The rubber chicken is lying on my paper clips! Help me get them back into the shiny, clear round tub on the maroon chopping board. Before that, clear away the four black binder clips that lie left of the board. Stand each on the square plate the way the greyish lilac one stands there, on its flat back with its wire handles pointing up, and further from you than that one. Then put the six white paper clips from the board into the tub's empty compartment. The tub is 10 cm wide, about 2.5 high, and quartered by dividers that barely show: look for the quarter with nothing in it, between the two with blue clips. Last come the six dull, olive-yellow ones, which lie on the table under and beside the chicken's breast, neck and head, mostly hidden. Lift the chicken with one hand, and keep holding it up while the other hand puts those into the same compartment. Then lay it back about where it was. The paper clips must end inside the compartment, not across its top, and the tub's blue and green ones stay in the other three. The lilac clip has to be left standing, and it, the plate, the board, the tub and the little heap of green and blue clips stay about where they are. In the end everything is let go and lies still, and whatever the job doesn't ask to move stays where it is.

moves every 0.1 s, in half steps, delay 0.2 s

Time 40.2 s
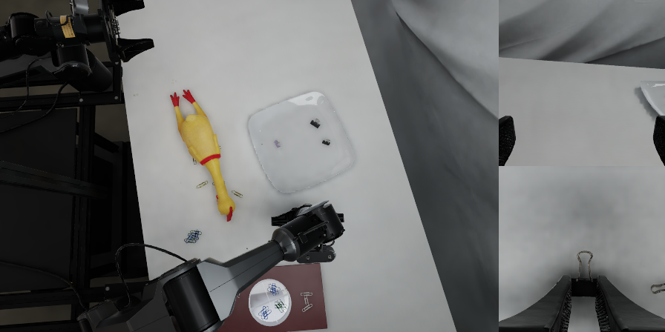C579 R531689254501600504400501496018 L444641359595518525526495404100

R500498502500500500514
R500498502500500500512
R500498502500500500509
hold
hold
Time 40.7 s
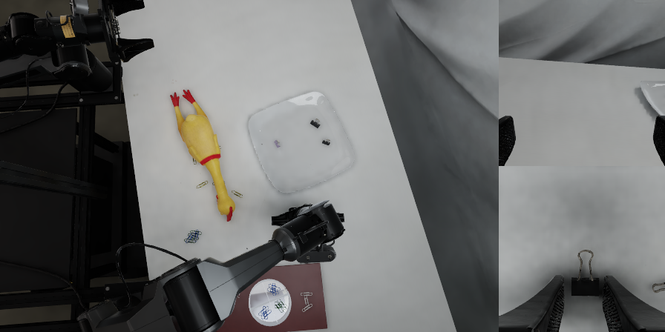C579 R531689254501600505400501496028 L444641359595518525526495404100

hold
R500482502514496503500
R500466502527494506500
R500460500552492506500
R504458489568492506500
R505468475578498500500
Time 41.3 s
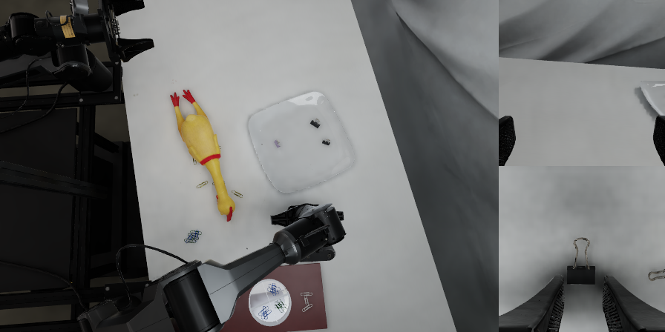C579 R530687256496598517400497494028 L444641359595518525526495404100

R511476467579506494500
R509482475553506490500
R511484488526504491500
R507484497509500494500
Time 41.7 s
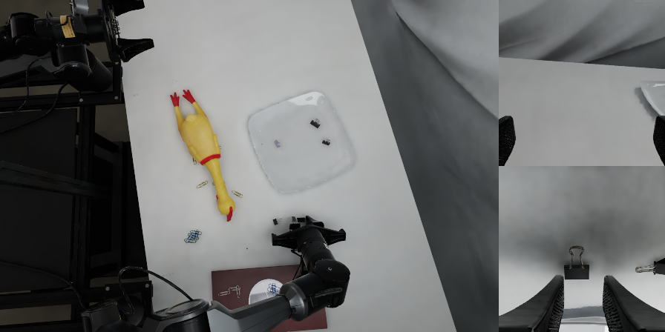C579 R530685251496583555400498496028 L444641359595518525526495404100

R502484498503500495500
R503486496
R501486496
R503490496
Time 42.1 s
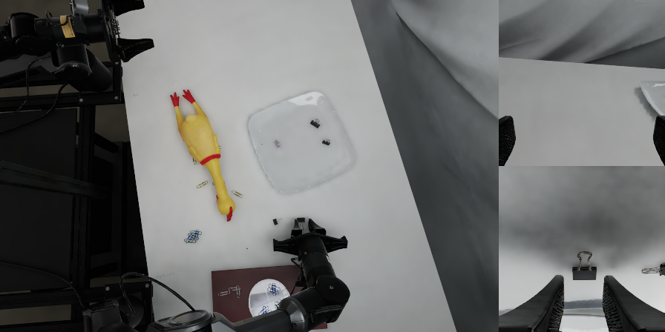C579 R531684251498581558400500497028 L444641359595518525526495404100

R500496498
hold
hold
hold
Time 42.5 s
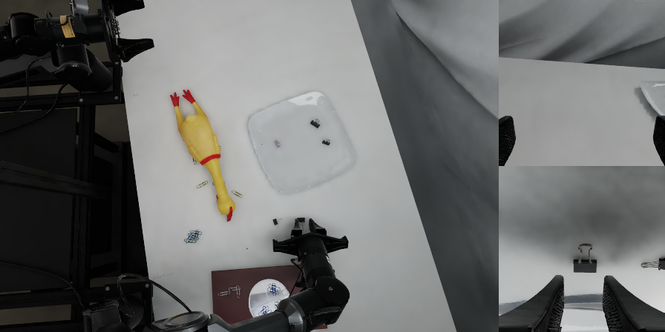C579 R531683251499581558400501496028 L444641359595518525526495404100

hold
R501510494
R500518488
R501524486
R501530486
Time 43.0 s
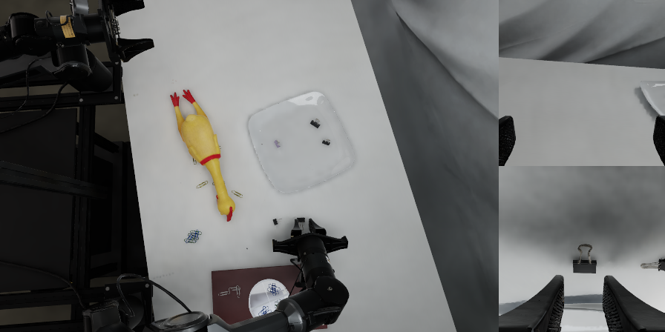C579 R531683251499581558400502496028 L444641359595518525526495404100

R500532490
R499532494
R499524496
R499518496
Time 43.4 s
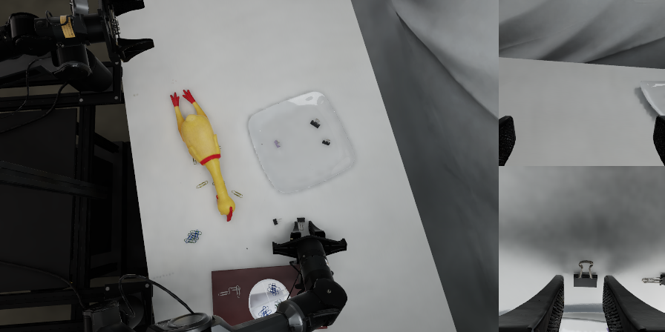C579 R531686250500581558400503496028 L444641359595518525526495404100

R499512496
R499512496
R499512496
R499512496
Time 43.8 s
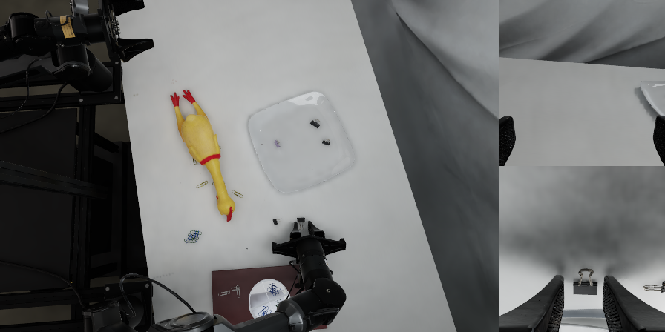C579 R531687250500581558400503496028 L444641359595518525526495404100

R499508496
R498506498
R498506498
R498504498
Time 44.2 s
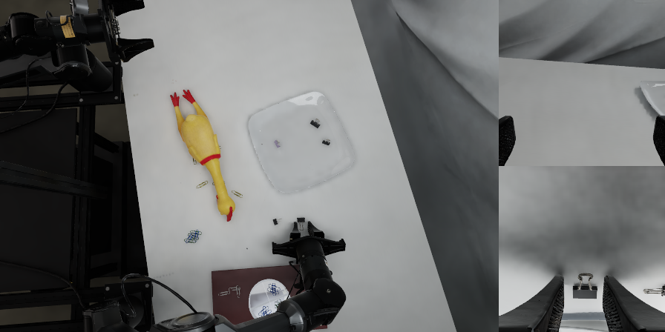C579 R531688250500581558400502497028 L444641359595518525526495404100

R498506498
R498508498
R498506498500498502472
R498506498500498502472
R500506498500498502486
R501506496498498500492
R501506496498498500492
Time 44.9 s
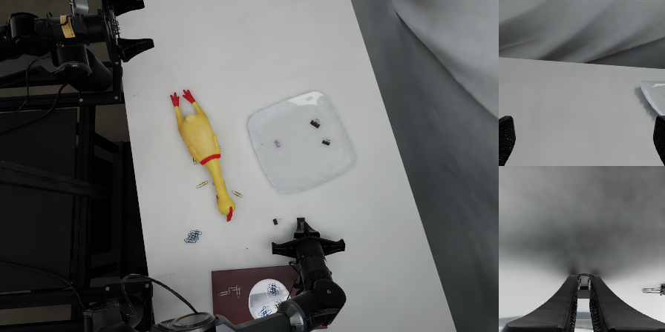C579 R531688250499581559400501496009 L444641359595518525526495404100

R501506496498500500492
R500504498
R500504498
R500504498
R500504498
R500504498
R500504498
R500504498
R500504498
R504480503487486483492
R504456509474474468492
R509438516457456442492
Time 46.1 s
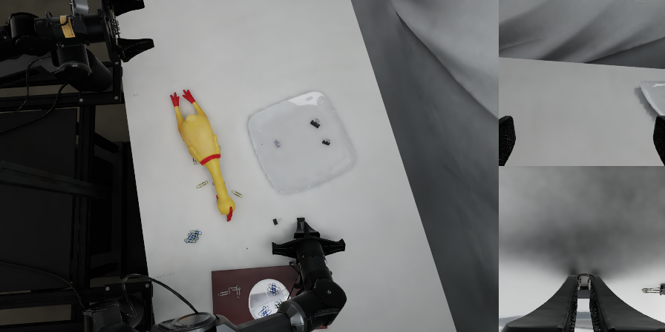C579 R531688250499581558400501496009 L444641359595518525526495404100

R512424529450444426492
R512416539448436416492
R514414542448432414492
R517422548450426414492
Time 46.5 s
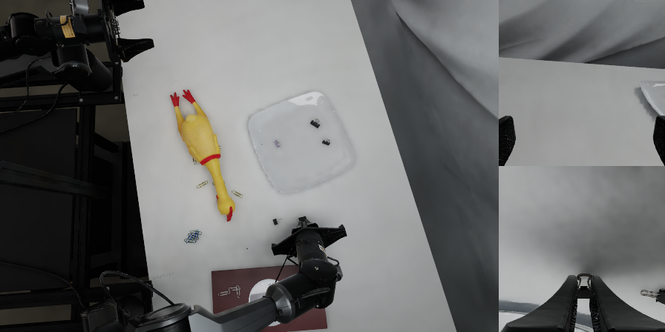C579 R532681252515592537411529464009 L444641359595518525526495404100

R519426555452422415492
R522440570454416415492
R522450582456410416492
R524458595461404419492
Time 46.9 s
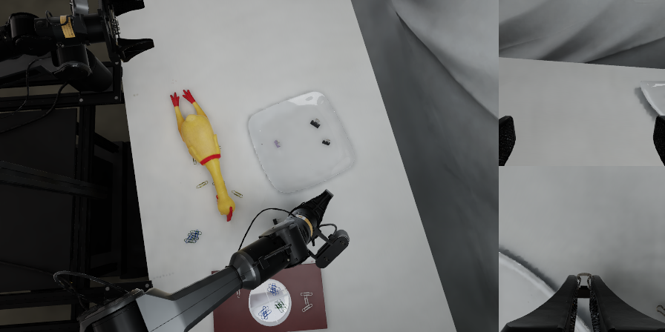C579 R535673259543588523454543423009 L444641359595518525526495404100

R522462600465400421492
R521466608469398424492
R518472612472398427492
R514484611477400434492
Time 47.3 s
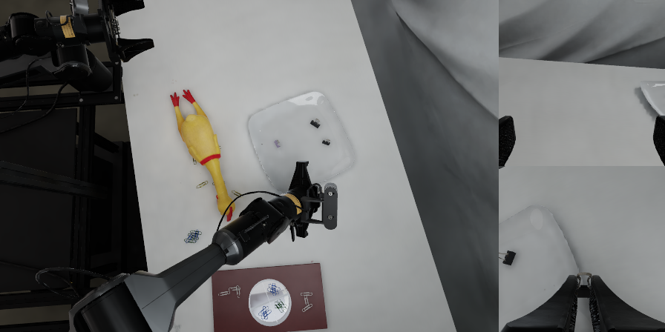C579 R540670273561571534518530406009 L444641359595518525526495404100

R514490611482402439492
R510504590493430456492
R509518565500456471492
R508524538503482484492
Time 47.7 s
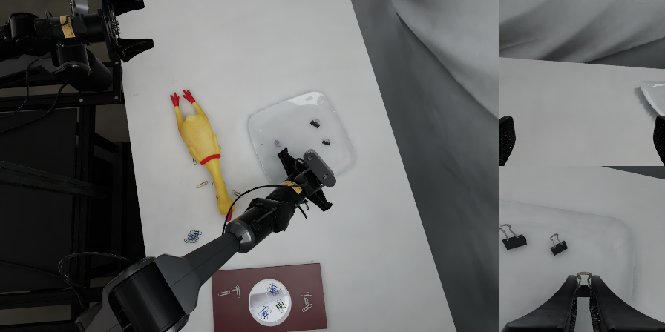C579 R541675290555559559570504429009 L444641359595518525526495404100

R509522524504494491492
R509512518507500493492
R507504518507500493492
R505498513505500495492
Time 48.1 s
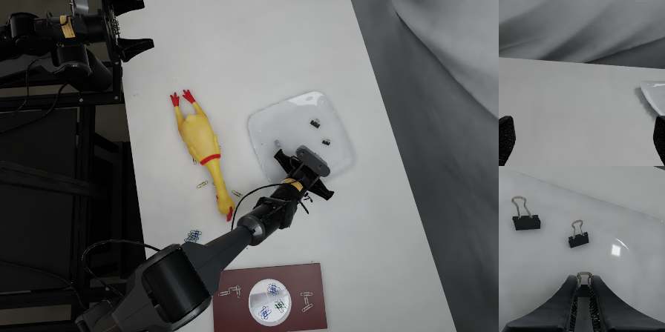C579 R542683293553557562576500435009 L444641359595518525526495404100

R502496509
R499496506
R497496505
R497496505
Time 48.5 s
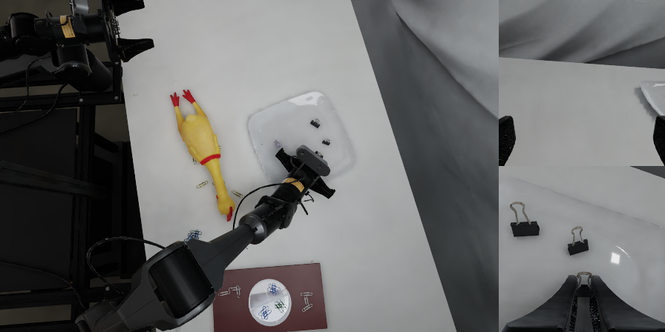C579 R543683294555555564576500435009 L444641359595518525526495404100

R499496504
R500496502
R500496502
R500496502
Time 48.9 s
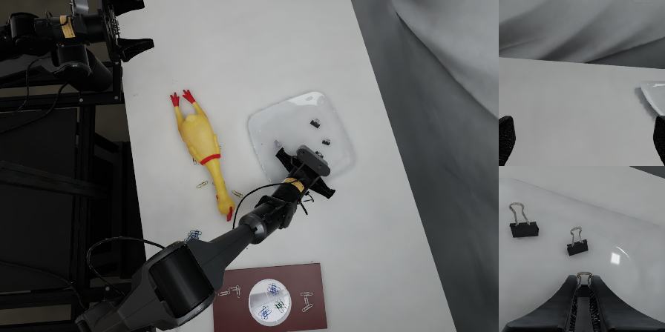C579 R543683294555555563576500435009 L444641359595518525526495404100

R500496502
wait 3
R500498502500500500514
R500498500500500500513
R500498500502500500510
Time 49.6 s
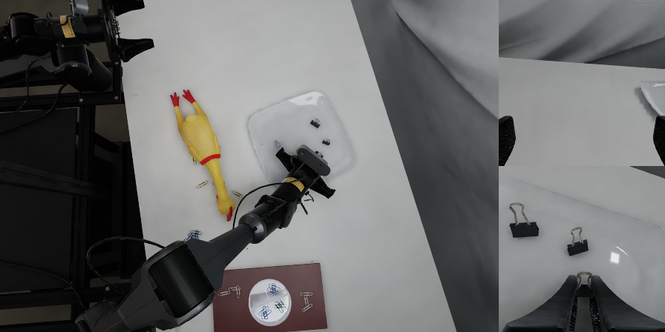C579 R543683294555555563576500435011 L444641359595518525526495404100

R502494500
R502494500
R502494502
R493478494
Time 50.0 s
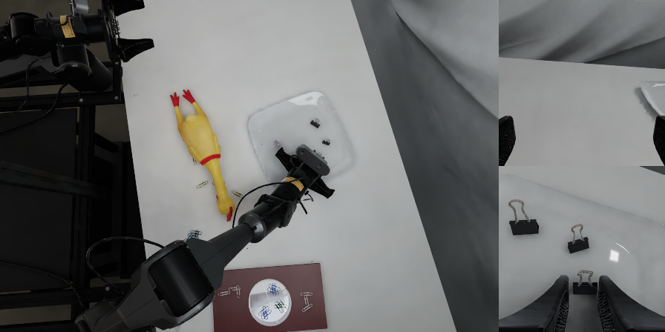C579 R543684294555556563575500434021 L444641359595518525526495404100

R486462487
R471464461487510505510
R459470439473520511510
R440486402454536525505
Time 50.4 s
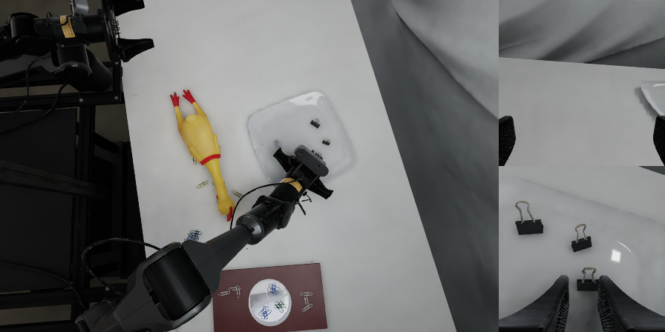C579 R540680292554556562575500434026 L444641359595518525526495404100

R422496380443546539500
R411500364442548554500
R402500358446548565500
R402508370458544577500
